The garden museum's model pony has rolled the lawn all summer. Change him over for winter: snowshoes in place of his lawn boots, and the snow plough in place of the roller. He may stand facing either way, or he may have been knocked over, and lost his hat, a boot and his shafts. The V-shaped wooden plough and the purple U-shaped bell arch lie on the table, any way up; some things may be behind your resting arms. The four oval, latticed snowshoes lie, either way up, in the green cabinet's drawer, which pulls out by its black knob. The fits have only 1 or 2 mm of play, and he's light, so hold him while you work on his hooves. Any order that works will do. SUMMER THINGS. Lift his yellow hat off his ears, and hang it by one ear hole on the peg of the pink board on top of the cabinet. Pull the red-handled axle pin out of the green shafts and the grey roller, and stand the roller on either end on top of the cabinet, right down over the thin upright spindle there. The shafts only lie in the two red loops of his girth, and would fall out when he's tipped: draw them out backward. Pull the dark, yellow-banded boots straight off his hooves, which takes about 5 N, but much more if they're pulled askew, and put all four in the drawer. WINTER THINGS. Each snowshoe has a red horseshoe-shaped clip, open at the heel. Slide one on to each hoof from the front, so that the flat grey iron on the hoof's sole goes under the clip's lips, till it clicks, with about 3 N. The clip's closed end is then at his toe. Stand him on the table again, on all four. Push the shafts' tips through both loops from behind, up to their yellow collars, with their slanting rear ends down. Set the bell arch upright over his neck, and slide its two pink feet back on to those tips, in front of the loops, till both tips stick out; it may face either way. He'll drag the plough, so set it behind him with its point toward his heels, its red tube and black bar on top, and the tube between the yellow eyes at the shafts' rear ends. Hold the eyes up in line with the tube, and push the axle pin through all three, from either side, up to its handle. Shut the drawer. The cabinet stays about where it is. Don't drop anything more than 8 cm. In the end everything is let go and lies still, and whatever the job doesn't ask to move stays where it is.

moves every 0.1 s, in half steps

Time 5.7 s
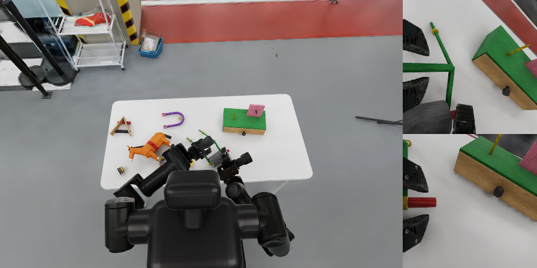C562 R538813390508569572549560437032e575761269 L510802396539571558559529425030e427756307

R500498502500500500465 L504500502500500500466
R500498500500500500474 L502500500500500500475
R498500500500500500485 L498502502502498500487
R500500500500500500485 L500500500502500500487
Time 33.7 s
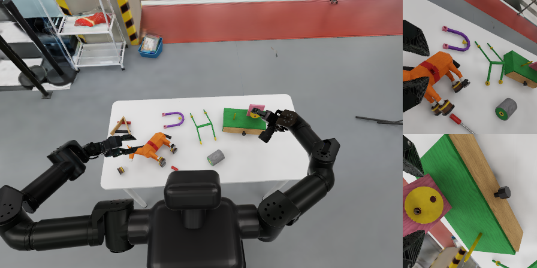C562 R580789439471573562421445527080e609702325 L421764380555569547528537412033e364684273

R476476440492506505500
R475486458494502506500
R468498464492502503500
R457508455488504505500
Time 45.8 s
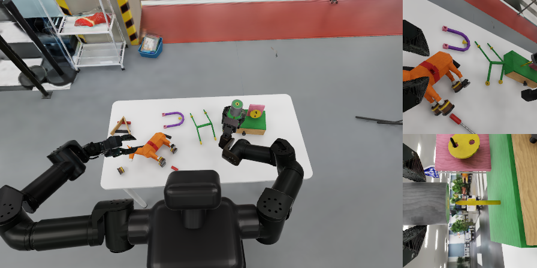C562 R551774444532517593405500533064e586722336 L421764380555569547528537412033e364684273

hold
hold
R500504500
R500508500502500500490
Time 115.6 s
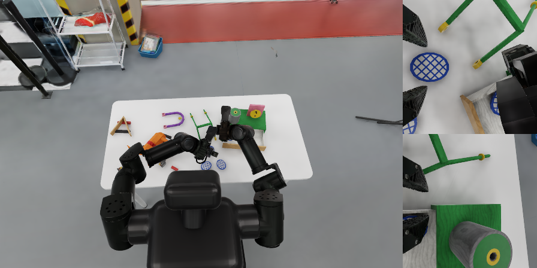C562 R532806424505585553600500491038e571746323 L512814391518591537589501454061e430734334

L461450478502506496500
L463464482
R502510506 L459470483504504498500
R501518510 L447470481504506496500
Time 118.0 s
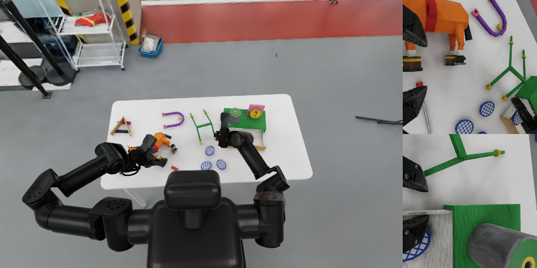C562 R532814419505585552600500492038e574748319 L448788373539580546577499436061e368706291

R507500488 L421508479504504498500
R507502490 L451510479
R506502494 L453516481500504498500
R508502495 L445520483504508496500
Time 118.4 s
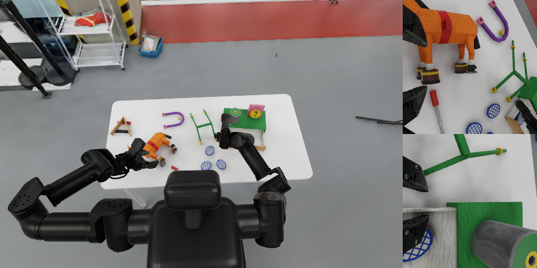C562 R533815418505585552600500491038e576748318 L437789371543578547574500433061e365698282

R510500495 L421530479502504498500
R508500495 L445526481
R508500497 L449524485500502498500
R508502497 L449522485504504498500
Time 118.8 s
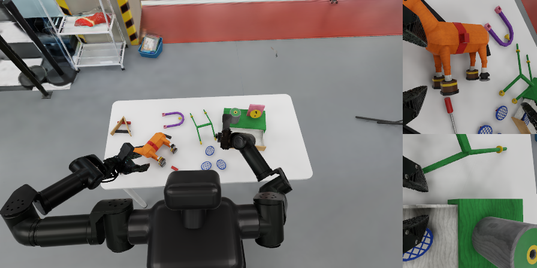C562 R534814417505585553600500491038e577748317 L427792368546575547572500430061e364693276

R506502498 L433528482502502500500
L437528480500504498500
R498490498 L435528482502504498500
R496480498 L435528482502504498500
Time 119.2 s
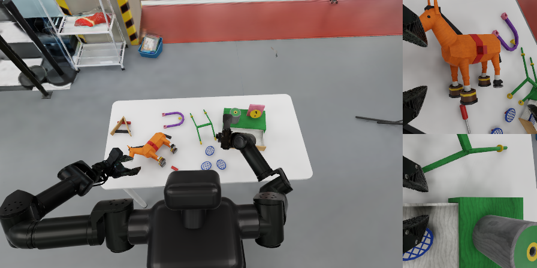C562 R535814417505585552600500491038e577748317 L417796366549573548570501428061e364691273

R498458498 L435528480502504498500
R500444496 L435526482502504498500
R504446498 L435528482502504498500
R504458498 L435528482
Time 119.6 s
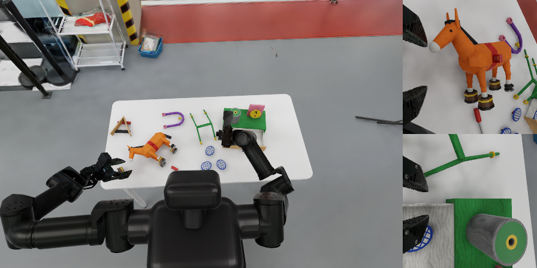C562 R535804415505585552600500491038e578747317 L403800362552571548567501425061e364691273

R504478498 L437528482502504500500
R502492502 L439526482502506498500
L441528482502504498500
L445526485502502498500
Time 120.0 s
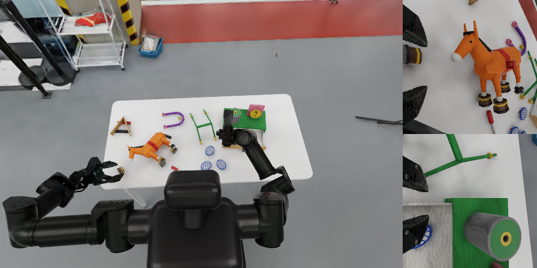C562 R535802415505585552600500491038e579747317 L392804360555568548564502423061e364695274

L455522485
L463518488500502500500
L473514490
L480510493
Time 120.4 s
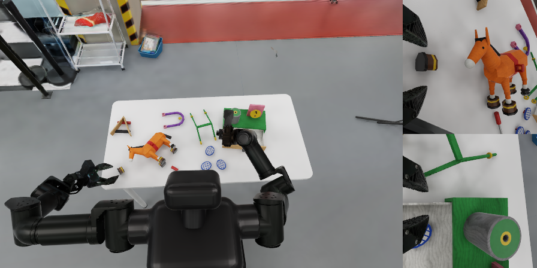C562 R535802415505585552600500491038e579747317 L386807358556568548563502422061e364698275

L484508493500502500500
L486508495
L484510495
L484508493500502498500
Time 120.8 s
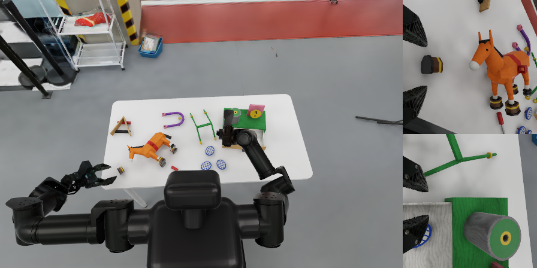C562 R535802415505585553600500491038e579747317 L383807357557567547562502422061e364700276

L484510493
L486510493
L494506496
L498504498
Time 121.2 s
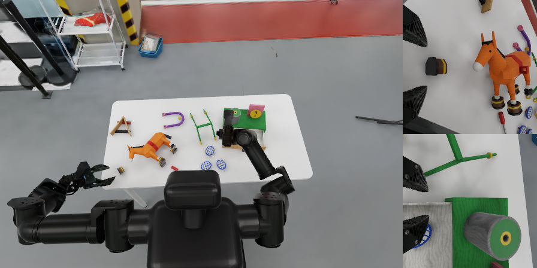C562 R535802415505585553600500491038e579747317 L382808357558566547562502421061e365702276

L500504498
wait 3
L506510504
L513520511
L523528517
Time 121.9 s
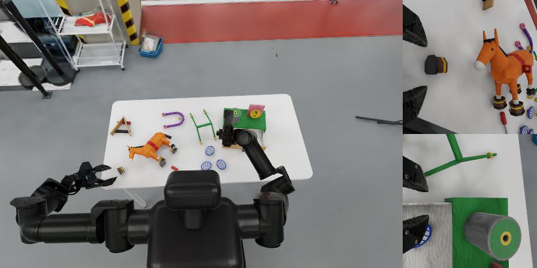C562 R535803415505585553600500491038e579747317 L383810357558567547562502421061e365703277

L525530524
L521526523
L517520523
L509512517
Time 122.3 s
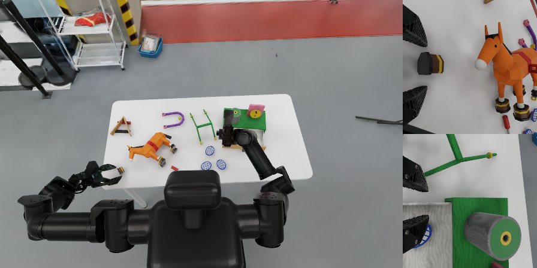C562 R535803415505585553600500491038e579747317 L388817361558567546561501421061e366708280

L507504512
L499500508
L498498506
L498498506502502502460
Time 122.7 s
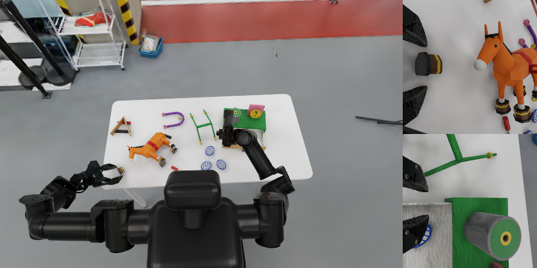C562 R535803415505585553600500491038e579747317 L388817361558567546561501421058e367709280

L500498506502502500460
L500496506502500500460
L500498504500500500464
L500498500500500500466
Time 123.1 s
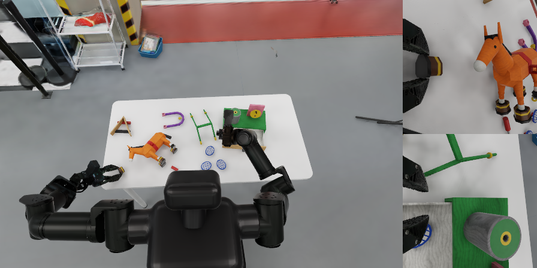C562 R535803415505585553600500491038e579747317 L388817362558567547561502421035e367709280

L500498500500500500466
L500500500500500500466
L496484496
L492468494
L483442489
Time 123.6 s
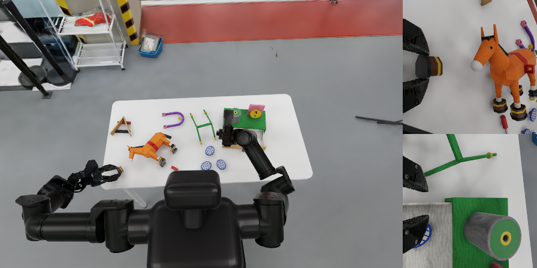C562 R535803415505585553600500491038e579747317 L387813361558567546561502421035e366705279

L481424485
L483432487
L491450491
L498476496
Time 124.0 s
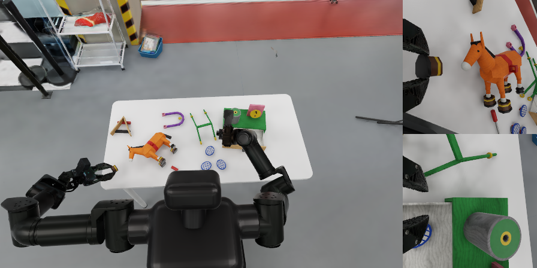C562 R535803415505585553600500491038e579747317 L384801358558567547561502421035e364696274

L498492500
hold
hold
R487492491499498510515 L528496508502504496490
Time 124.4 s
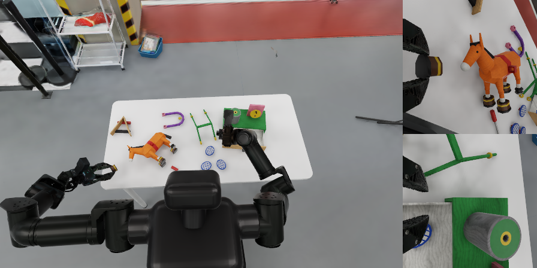C562 R534802415503585552600501492039e579747317 L384801359558567547561502421035e364696274

R475484484499496518515 L551490517502508492490
R469478480499494522512 L569486524505510488490
R467478480498494524505 L570484526507510488490
R467476478496496526500 L573484525505512488490
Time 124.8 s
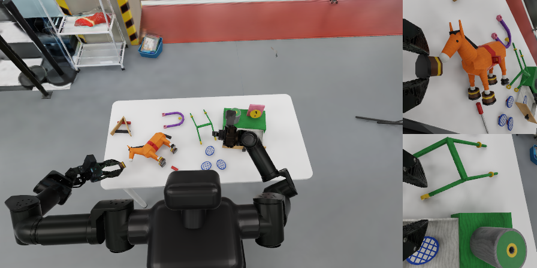C562 R527798411487585551598517496052e581748314 L397798363566561544556500417035e364699276

R477482483497496520500 L573484525505512488490
R483486489499498514500 L570484526507512488490
R485488489499498512500 L571486524505512488490
R487492491499498510500 L551488519504508492490
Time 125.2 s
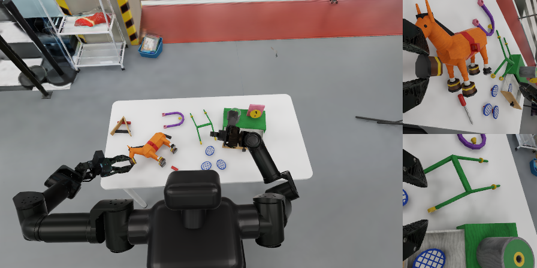C562 R523796409478584549596527497052e583748312 L411795367574554541549499413035e365703280

R490492493499498508500 L551488519504508492490
R485490491499498510500 L559486522505510490490
R483486489499498512500 L572484527505512488490
R489490491499498510500 L549488519504508492490
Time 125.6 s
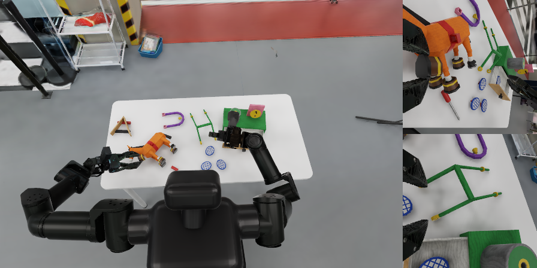C562 R520794407471583548594534499052e583749311 L423793372580548537543498410035e367708283

R490490493499498510500 L547490519504506492490
R487490491497498512500 L557488522505508490490
R483488489497498512500 L571484524505512488490
R489492491499498508500 L547490519504508492490
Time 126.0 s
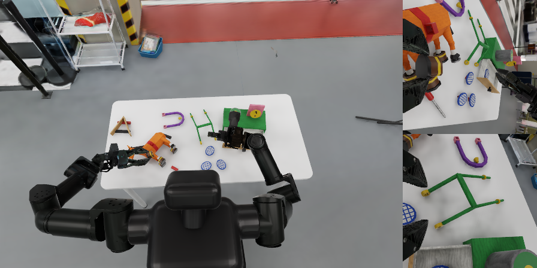C562 R518792405464581547591541500052e584749310 L434790375585541533537498407035e369713288

R489492491499498508500 L545490521504506494490
R487490491499498510500 L555488521504508492490
R483488489499498512500 L570484526507512488490e522544525
R489492491499498510500 L547490519504508492490e519536515
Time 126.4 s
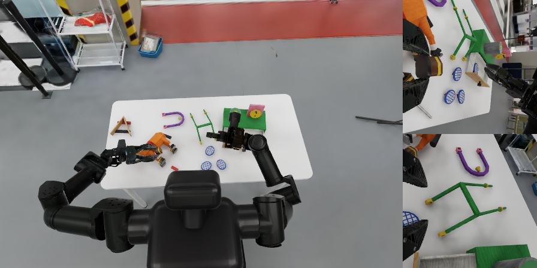C562 R515790403458578546588547501052e584750308 L446788379590534528531499405035e372719292

R489492491497498510500 L545492519502506492490
R487488491497498512500 L553492521503508490490
R485488491499498512500 L571488524505510488490
R489492491499498508500 L547490521504506492490
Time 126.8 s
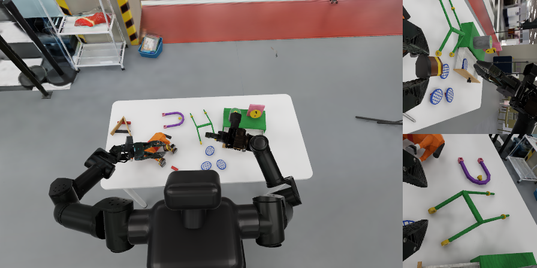C562 R512788402452575544585553502052e585750307 L457786383593528524525499403035e377725297

R487492491499498508500 L547488519504508492490
R485488491499498512500 L555488523504510492490
R483488489497496514500 L568484526507510488490
R489492491497498510500 L545488521504506492490
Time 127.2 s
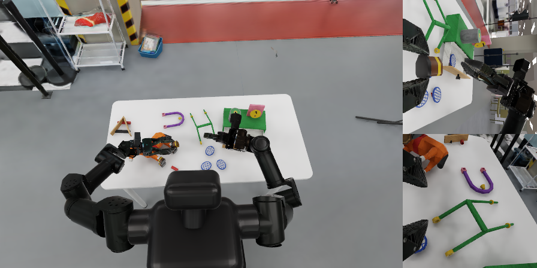C562 R509786400445572542580560503052e585750306 L469783387596521518519501402035e384731304

R489490491499498510500 L545490519504506492490
R481486487499498514500 L555488523505508490490
R481488489499498512500 L559488522505510490490
R479486487497496516500 L541490521504506494490
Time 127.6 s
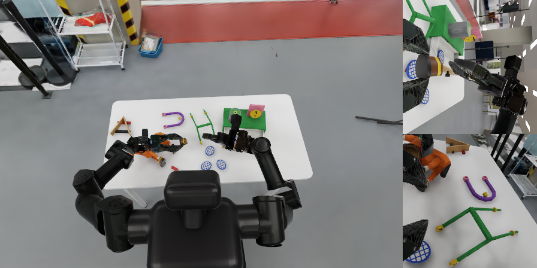C562 R506785398440568541576565503052e585751305 L478782390598515513513502401035e391735309

R473480484497496520500 L531492518504504496490
R475482482497496520500 L519496509
R471482480497496520500 L506498504
R473482482497496520500 L496502502
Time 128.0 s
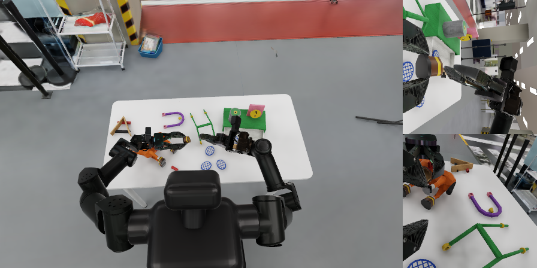C562 R500780394428559537565576505052e584752303 L483780392598513512511503401035e394737312

R471482482497496520500 Le504508496
R475484484497496520500
R477486485499496518500
R483488487499498514500
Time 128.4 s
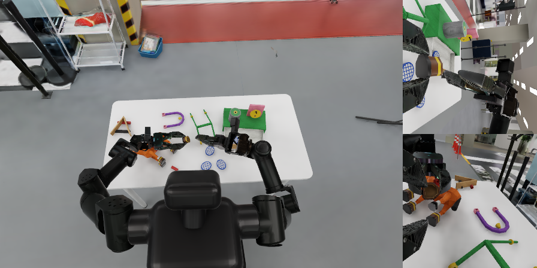C562 R495777391420549534554584505052e583754301 L482780392598513512511504401035e394737312

R485490489497498510500
R487490491497498510500
R490494495499498508500
R490494493500498506500
